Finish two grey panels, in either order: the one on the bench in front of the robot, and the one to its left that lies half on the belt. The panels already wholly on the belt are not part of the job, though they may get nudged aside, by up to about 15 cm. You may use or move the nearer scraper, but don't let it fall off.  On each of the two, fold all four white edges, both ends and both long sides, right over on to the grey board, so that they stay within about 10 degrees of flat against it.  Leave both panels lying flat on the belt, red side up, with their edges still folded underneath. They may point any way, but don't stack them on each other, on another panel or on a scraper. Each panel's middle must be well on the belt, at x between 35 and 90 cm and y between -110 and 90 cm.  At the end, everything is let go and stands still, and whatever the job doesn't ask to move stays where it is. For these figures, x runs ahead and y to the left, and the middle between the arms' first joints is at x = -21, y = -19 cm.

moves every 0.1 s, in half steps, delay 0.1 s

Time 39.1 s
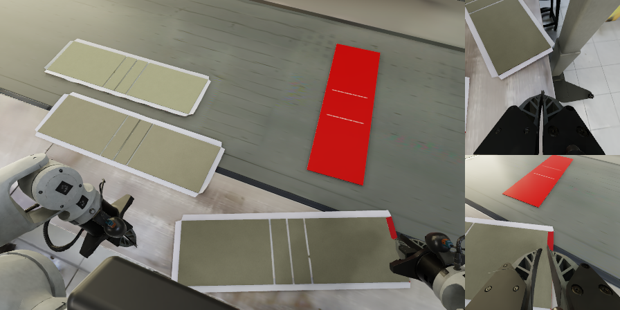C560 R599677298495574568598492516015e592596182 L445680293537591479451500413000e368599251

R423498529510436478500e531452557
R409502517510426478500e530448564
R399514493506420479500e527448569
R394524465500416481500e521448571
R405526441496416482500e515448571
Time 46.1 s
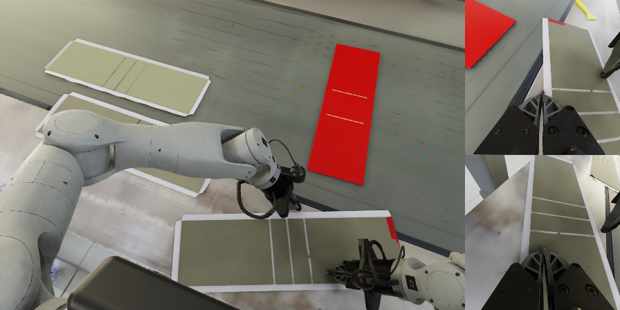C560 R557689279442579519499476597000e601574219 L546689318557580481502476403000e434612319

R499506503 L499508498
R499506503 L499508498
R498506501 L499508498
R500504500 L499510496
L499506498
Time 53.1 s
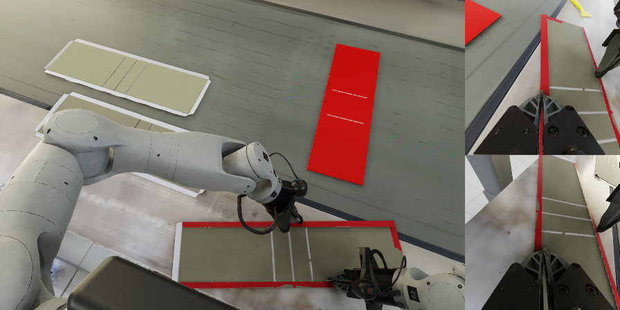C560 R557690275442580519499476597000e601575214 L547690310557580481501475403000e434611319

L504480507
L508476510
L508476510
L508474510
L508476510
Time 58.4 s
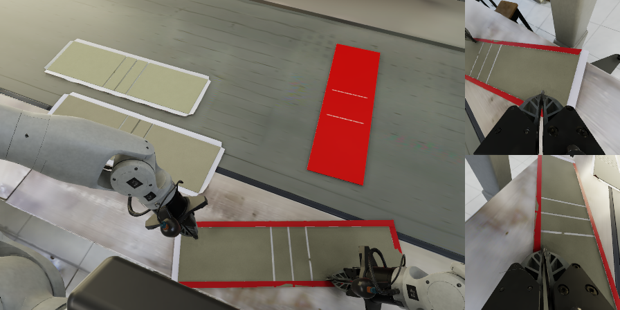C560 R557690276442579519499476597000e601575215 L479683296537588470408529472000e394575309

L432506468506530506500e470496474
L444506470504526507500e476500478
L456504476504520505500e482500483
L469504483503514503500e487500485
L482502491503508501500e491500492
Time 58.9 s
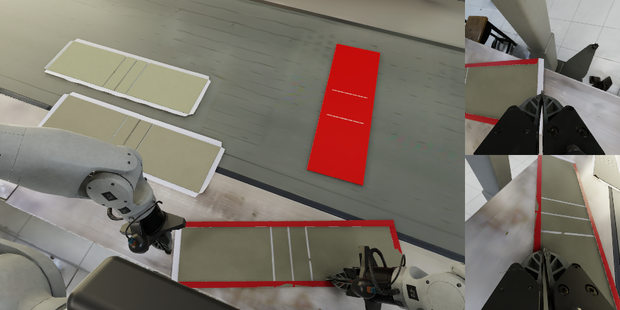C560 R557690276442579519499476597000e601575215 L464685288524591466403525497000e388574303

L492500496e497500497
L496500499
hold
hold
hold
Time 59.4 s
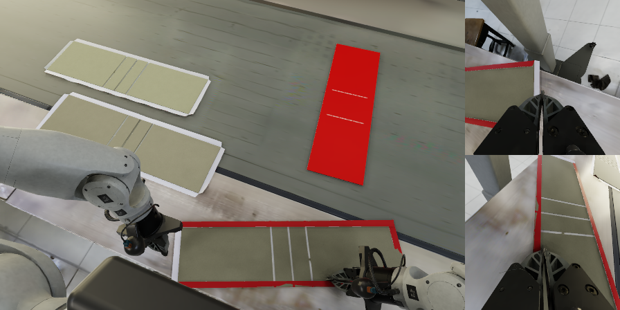C560 R557690276442579519499476597000e601575215 L463684288523591466403525499000e387574303

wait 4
L504506499
L506510500
L506510500
L506510500
L504506499
L502506499
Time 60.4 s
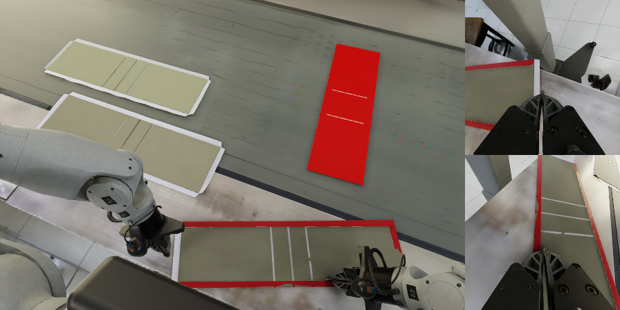C560 R557690276442579519499476597000e601575215 L463686287523591466403524499000e389574305

L503506501
L503508501
L502508499
L500508500
L501506502
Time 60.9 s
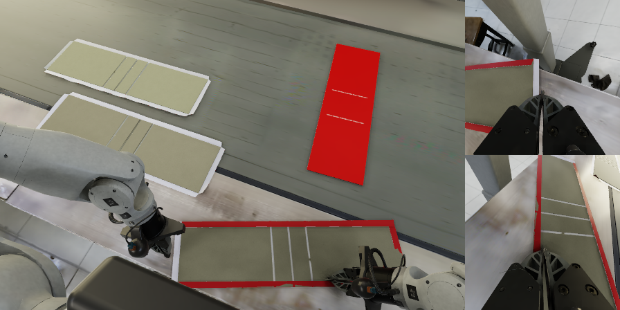C560 R557690276442579519499476597000e601575215 L464688287523591466403524499000e390574306

L503506501
L503506501
L502506499
L501506502
L503506501
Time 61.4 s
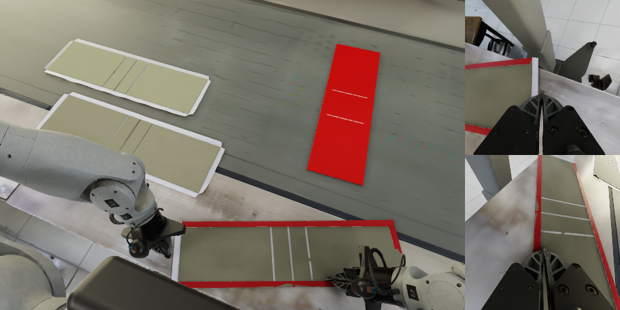C560 R557690276442579519499476597000e601575215 L463690287523591466403524499000e391574307

L503506501
L502506499
L501506502
L503504501
hold
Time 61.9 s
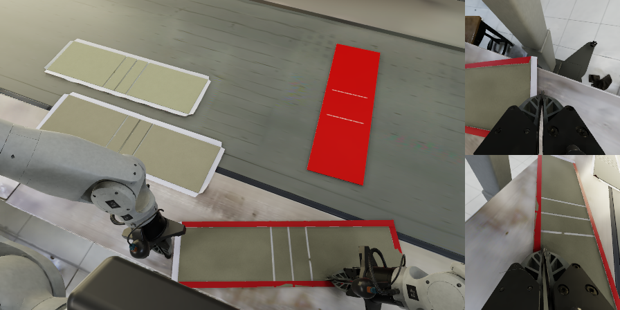C560 R557690276442579519499476597000e601575215 L464691287523591466403524499000e392575307

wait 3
L500502500
L500504500
L500504500
L501504502
L500504500
L500504500
L500504500
L500504500
L498504501
L498504501
L498504501
L498504501
L498504501
L498504501
L498504501
L503502501
L504500501
L507500502
L506500500
L506500500
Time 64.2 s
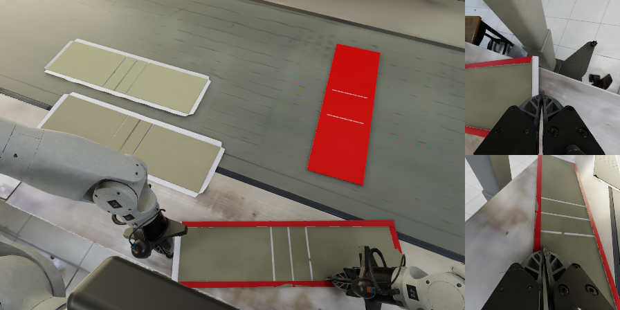C560 R557690276442579519499476597000e601575215 L464691287523591466403524499000e393575308

L509500501
L509498501
L509494501
L509492501
L511490501
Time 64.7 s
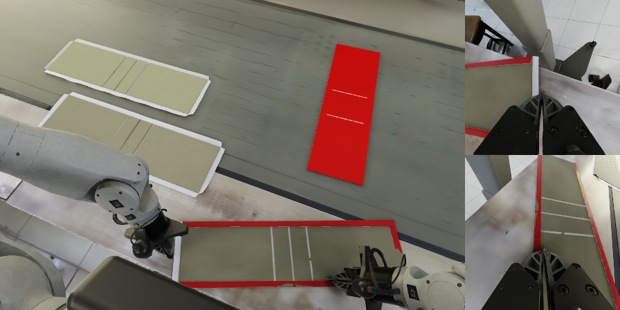C560 R557690276442579519499476597000e601575215 L465691287522591466403523499000e394575309

L511490501
L509492501
L511492501
L511492501
L513494502
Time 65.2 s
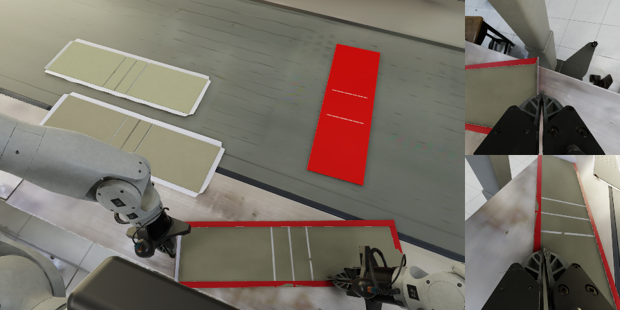C560 R557690276442579519499476597000e601575215 L467689287523591466403524499000e395574309

L515498501
L506496500499500515500
L497490499499500528500
L503486501500504532500
L507486502501504534500
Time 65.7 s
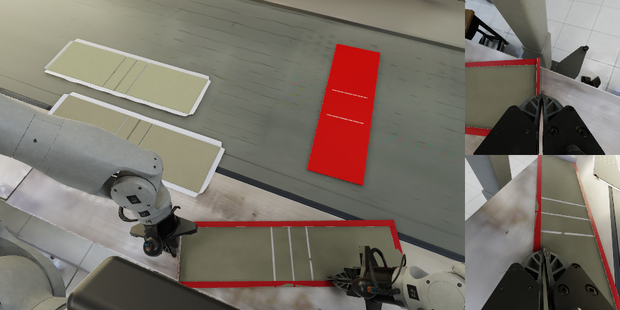C560 R557690276442579519499476597000e601575214 L467687287511593465401511498000e402572314

R497492492500500500540 L509492501502502518500
R497482484500500500540 L510496499
R496478482500498500532 L505498496
R496474489503500501512 L506500498500500500532
R497470491 L504500499500500500532
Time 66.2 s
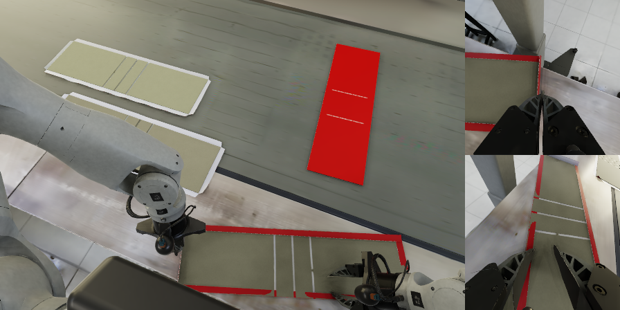C560 R558688272443580518498477597040e601575208 L469685288500594466400500499004e411569318

R497472491 L504502499500500500523
R504472501516498503500 L504510499500500500505
R512474504528498503500 L504518499
R518476503533498504500 L502522499
R518476496533498504500 L501524497
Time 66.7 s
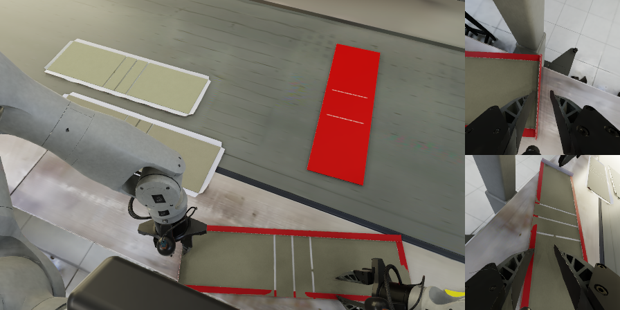C560 R559682270441576528498464593041e599572200 L469688288500594466400500499031e413570319

R520478498531498505500 L499516498500500500469
R520478496530498503500 L499506498498500501469
R523478499532500502500 L502502499500500500482
R520478498531500505500
R520478498531500505500
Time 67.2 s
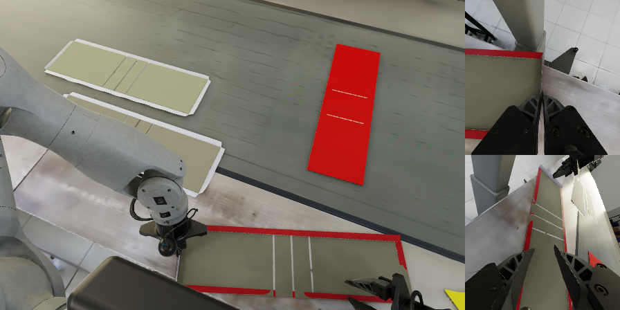C560 R564677268439563547497438579041e597568198 L469690288500594466400500499002e414572320

R521478499531498505500
R513486500518500503500
R513486502520500502500 L500492500489500499499
R515478501528498503500 L500482500479500499499
R523480499531500505500 L501476508473498501499
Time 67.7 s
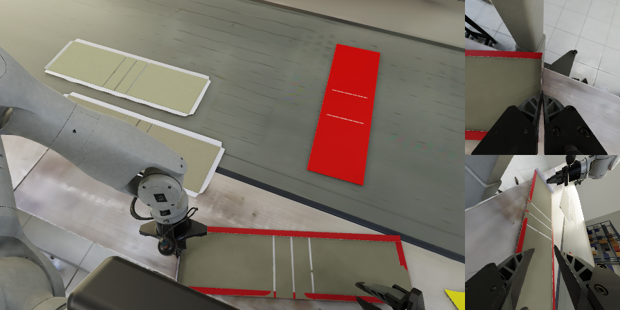C560 R568673267436549559498422562041e597571195 L469689287500592461400500500002e414572320

R523480501530500503500 L502472512468498500499
R515488501520500502500 L502482512479498501499
R508492506507502502500 L503492509487498500499
R504492511 L501490504487500500499
R502492512 L500490506487500500499
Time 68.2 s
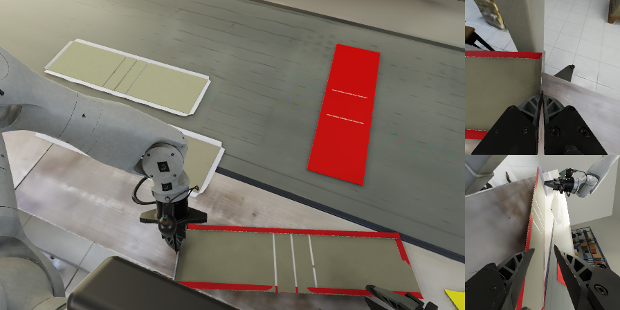C560 R571671267435537566499413549041e597575193 L469684288500582443400500499001e414573320

R500492513 L502490506487500500499
R499492511 L501492504489500499499
R499490511 L501492504491500499499
R499492511 L503494501494500500500
R499492511 L503494503494500500500
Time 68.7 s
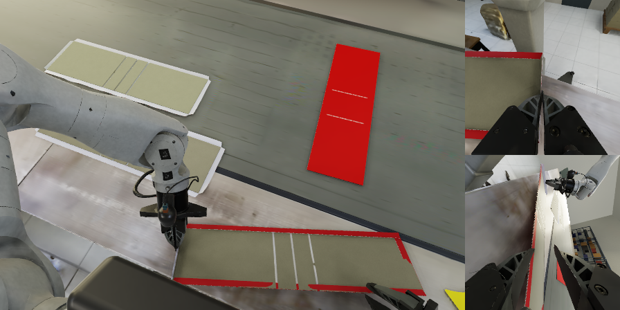C560 R571671268435538566499413549041e597575193 L469682289501576435400500499001e416574321

R499492509 L501494502492500501500
R499490509 L501494504492500501500
R499492509 L501496504492500501500
R499492511 L501496504494500500500
R499492511 L501496502496500499500
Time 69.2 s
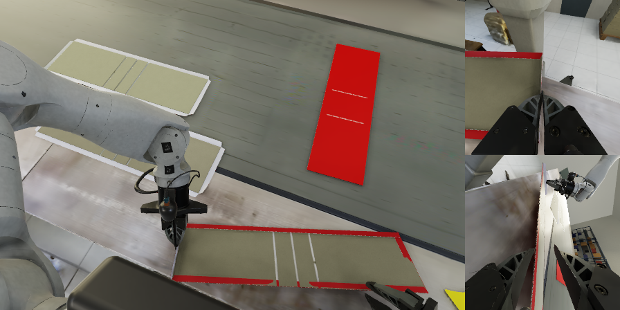C560 R571671268435538566499413549041e597575193 L469681290500572430400500499001e418575321

R499490511 L503494501494500500500
R499490509 L503494501492500501500
R499492509 L501494504493500498500
R499492509 L501494504493500498500
R499492511 L501494504492500501500
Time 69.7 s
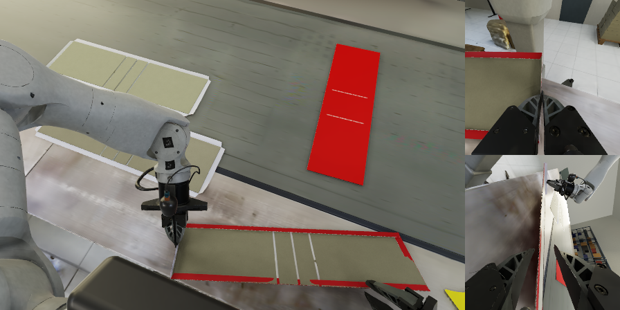C560 R571670269435538566499413549041e597575193 L469680290501567426400500499001e419576322

R501492508 L501496504494500500500
R500494506 Le493514498
R499494504 Le489512499
R499496504
R499496503
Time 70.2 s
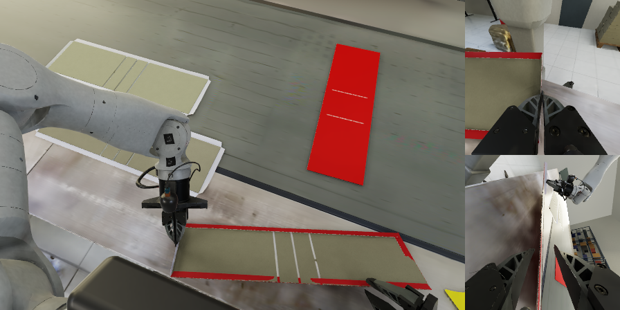C560 R571670270435537567500413548041e597576193 L469679291501565424400500499001e419578322

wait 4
R499506511
R501512521
R502514527
R502514527
R502514527499500498495
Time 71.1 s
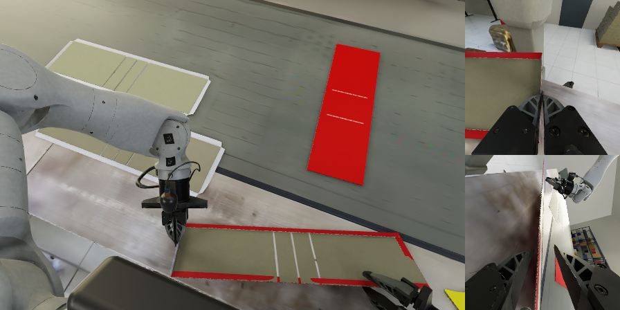C560 R571671274435537566500412548041e597580192 L469679291501565424400500499001e419579322

R503514528499500498495 Le489512497
R503512528 Le489514497
R503512528
R503508516
R504500507502500499463
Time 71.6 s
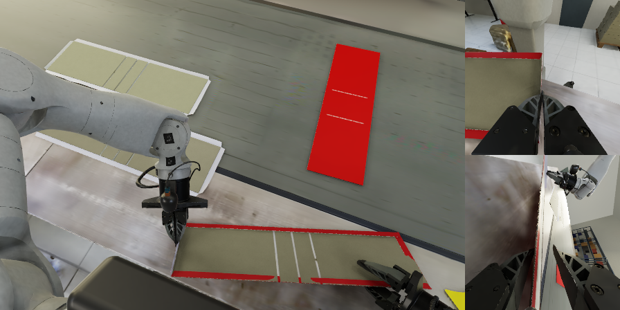C560 R570674280435538566499413549037e597587192 L469679291501565424400500499001e417580322

R503498503500500500463
R503498503500500500477
hold
hold
hold
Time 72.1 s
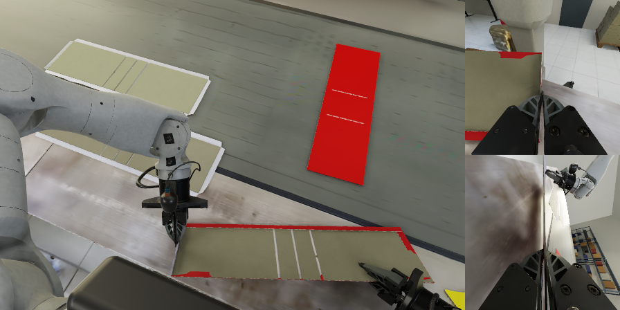C560 R571674281435537566499412548003e597588191 L469679291501565424400500499001e417580322

hold
hold
L499502498501500502516
L499504498503500501516
L504498499502500499511e491510497
L511492501e493508498
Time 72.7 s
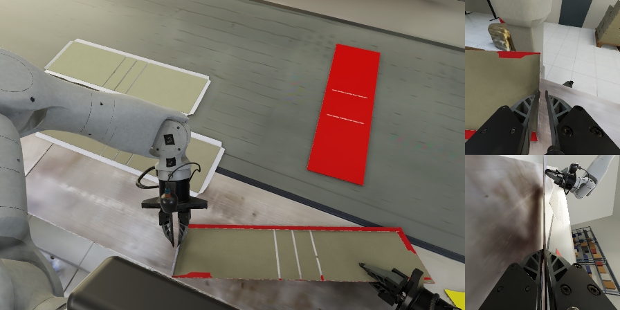C560 R571674281435537566499413548003e597588191 L469679291500566425400499499015e417580322

L515494501
L517496501
L516500499
L516502499
L513506496
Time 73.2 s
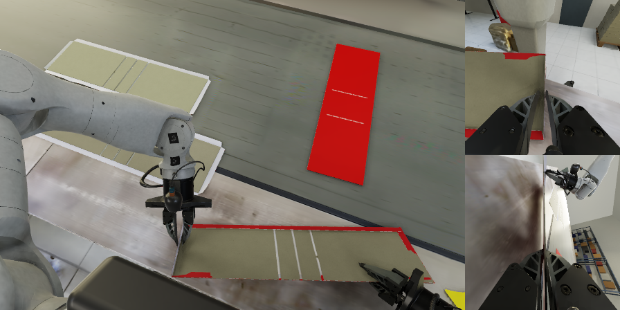C560 R571674281435537566499413548003e597588191 L472678291500566425400500499016e417581322

L513510494
L506508494
L505504496
L504492505
L504480511
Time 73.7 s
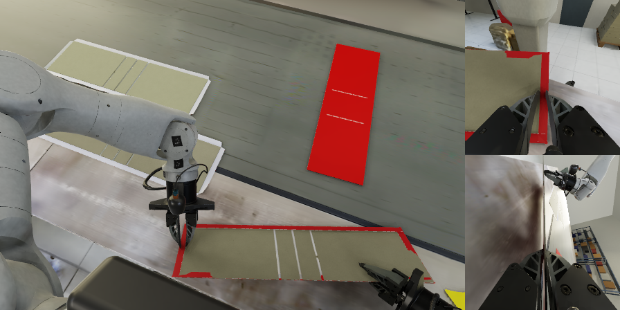C560 R571674281435537566499413548003e597588191 L473680290500566424400500499016e419582322

L505474515
L505474515
L504482511
R500494500 L497482505
R500486500 L490478501
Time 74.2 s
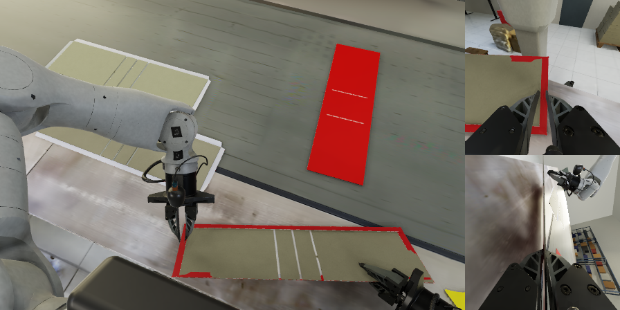C560 R571674281435537566499412548003e597588191 L473675293500566425400500499016e418579322

R499484498 L485474501
R499488498 L487478500
R499484496 L489476499
R499478496 L487474500
R499476496 L486474502
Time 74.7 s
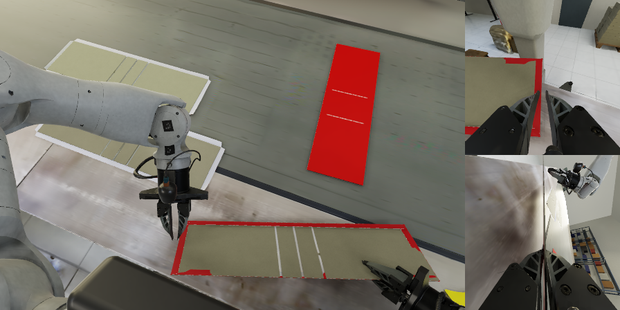C560 R571670282435537566499412548003e597583192 L470670293500566425400500500016e414576320

R499480496 L488478502
R499490496 L494488500
R499500496 L500496500e506488500
R499504496 Le509490503
R499504496
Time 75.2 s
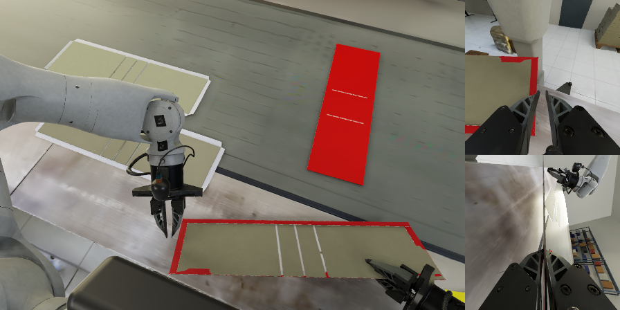C560 R571665282435537566499412548003e597578193 L467666293501566425400500499016e411573319

R499504496
hold
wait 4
L501508515501490504500e502498499
L501530554506464513500e502494499
L489560615516432524500e502490499
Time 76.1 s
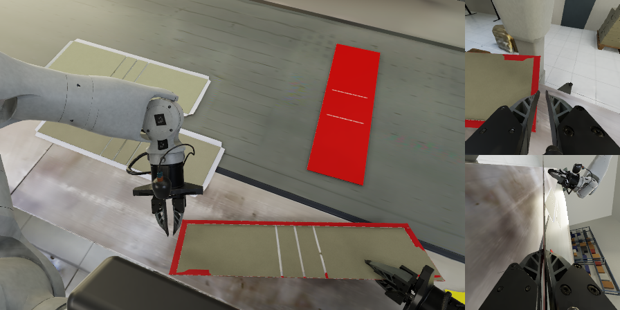C560 R571666281435537566499412548003e597578193 L468667296505566425400498492016e411572319

L459582682528410535500e499488498
L411586736541400541500e499486496
L361570763554402541500e499484496
L328538752557416540500e499482496
L333504709549436534500e499486496
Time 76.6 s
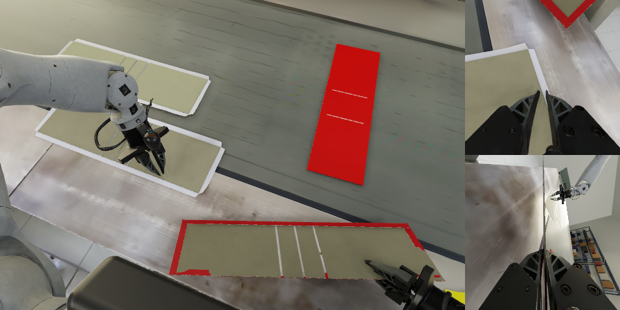C560 R571666281435537566499412548003e597578193 L453685342528588462435488425016e411570318

L385490631533462523500e499492498
L450492552514486510500e500496500
L490498509
hold
hold
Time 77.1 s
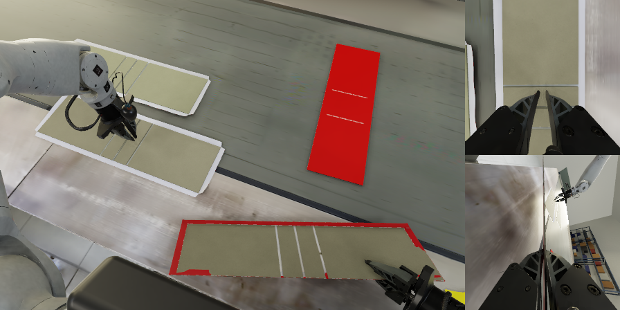C560 R571666281435537566499412548003e597578193 L430685371519598493463500407016e411567318

hold
R503498503500502500498e500500500
R513496513502506499498e500498500
R526490529505512496498e499500498
R541486541504516494498e499500498
R553480552506522494498e499500496
R566474560508526491498e499500496
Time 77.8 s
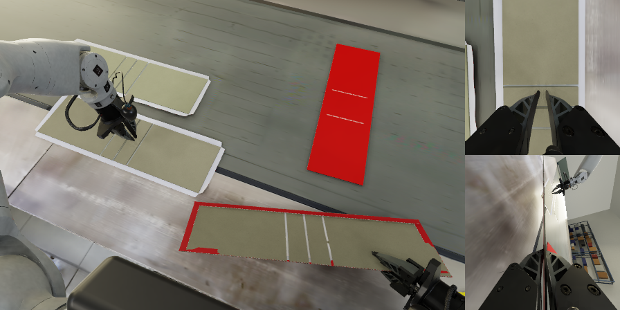C560 R577664287443537573502412547003e597578193 L430685371519598493463500407016e411567318

R578470563506530494498e498500494
R591462567507536496498e498500494
R600456566507540496498e498500494
R607452562504542499498e498500494
R611448556503544503498e498502494
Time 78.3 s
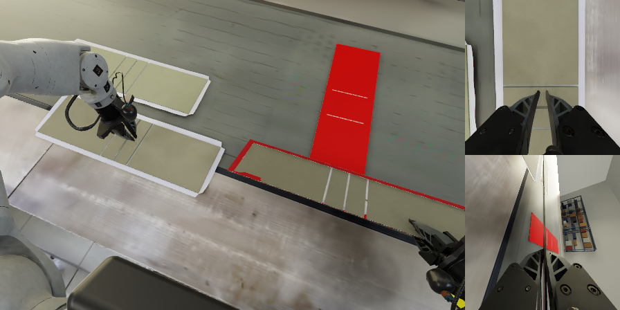C560 R599656303470536589512410541003e597578191 L430685371519598492463500407016e411567318

R613446549503544508498e498502494
R610448540502546512498e498502494
R606446533501546516498e498502494
R596450523499542523498e498502494
R583452515499540528498e498504494
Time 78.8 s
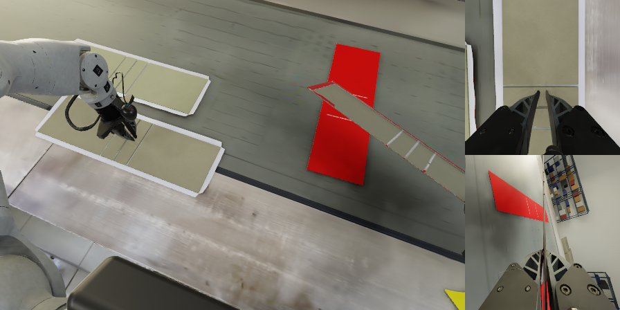C560 R626645312504536593539413531003e596578190 L430685371519598492463500407016e411567318

R571454510501538534498e498504494
R553456508502532539498e498504494
R538460506501528542498e499504496
R521460508502524544498e499502496
R503456509503518547498e499504496
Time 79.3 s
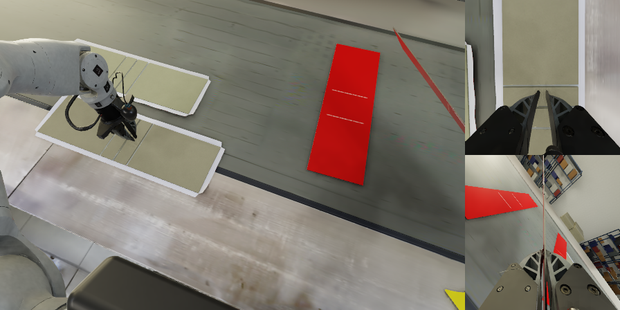C560 R640638314519542589571431517003e596579189 L430685371519598492463500407016e411567318

R491454511505512547498e499504496
R482448514506508544498e499504498
R473450513508504544498e499504498
R466444513509502541498e499502498
R466446513508498537498e499502498
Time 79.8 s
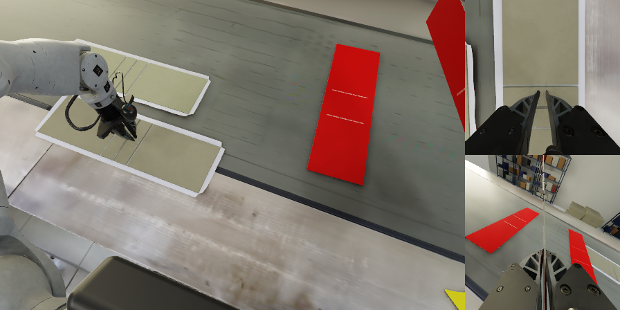C560 R635627316507546588596472507003e596580188 L430685371519598492463500407016e411567318

R466446511509496533498e500502500
R472448509509496528498e499502498
R475456508508496523498e499502498
R483466506506498517498e500502500
R489476506505498509498e500502500
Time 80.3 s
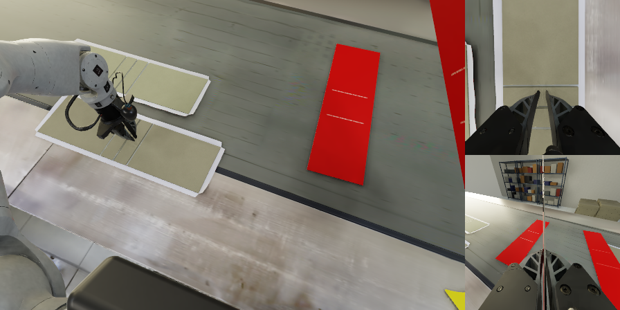C560 R627617318493542591600498509003e596580188 L430685371519598492463500407016e411567318

R497486503e500502500
R501492502
R501492502
R501492502
R501492502
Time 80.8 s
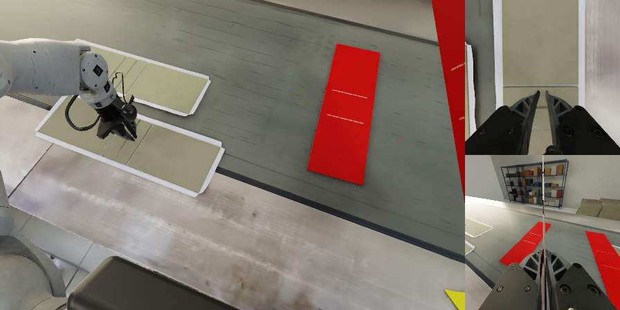C560 R626616318491540591600500510003e596580188 L430685371519598492463500407016e411567318

R501494502
R503496501
hold
hold
R502510499500502506498e501502502
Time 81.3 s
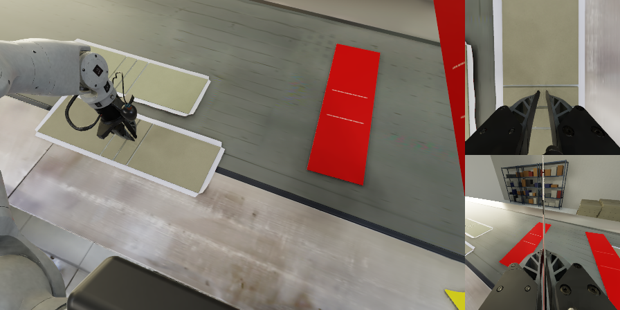C560 R626615318491540591600500510003e596581188 L430685371519598492463500407016e411567318

R513538500494506521498e506512513
R525578498488512542498e511526526
R530612496485518558498e514538537
R528632495483520569498e513544546
R521638493482520573498e514550554
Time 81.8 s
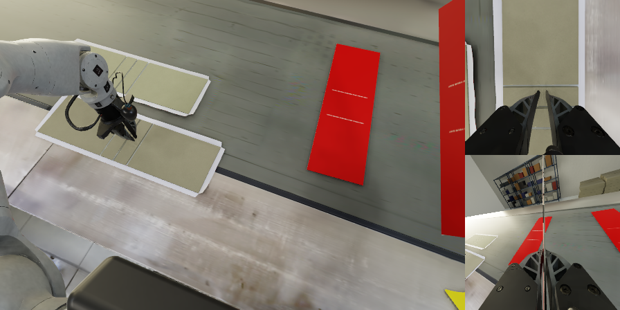C560 R630631319485542589594535499003e598586194 L430685371519598492463500407016e411567318

R516636492484522573498e509550558
R511626494485522568498e506548557
R509604497488520559498e502544556
R510578499492516547498e499536549
R508556499494514534498e498528539
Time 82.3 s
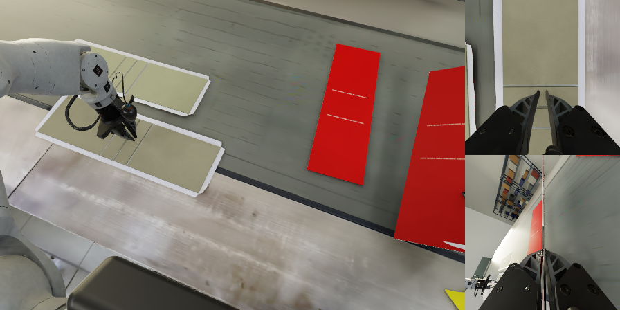C560 R632660318475540588555581479003e600598207 L430685371519598492463500407016e411567318

R506532500498508520498e499516521
R503514497498502507498e499508509
R501506497
hold
R497504497
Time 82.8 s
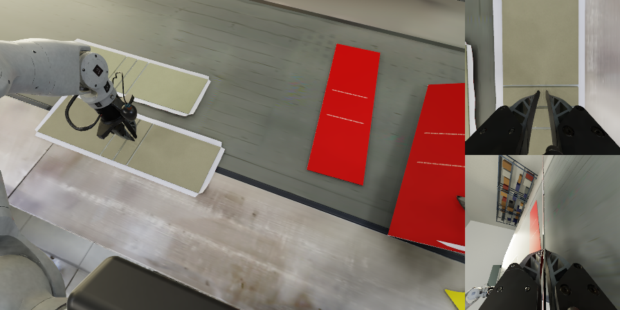C560 R633665319475538589544586475003e599602212 L430685371519598492463500407016e411567318

R497504499
R499504498
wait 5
R502512499503500503498
R501524497504500505498
R503534495502502506498
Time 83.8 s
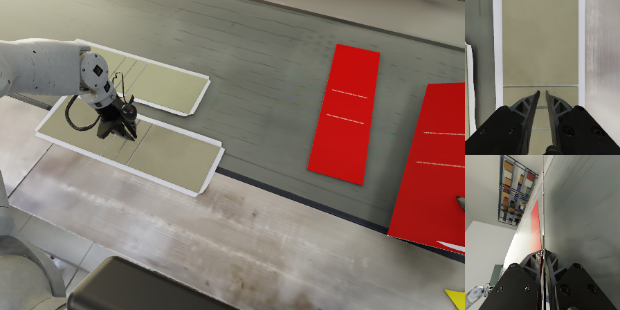C560 R633666319474536589542588477003e599603214 L430685371519598492463500407016e411567318

R505532496502502506498
R506522498
R505524496501500502498
R505526496501500504498
R503534497500500506498
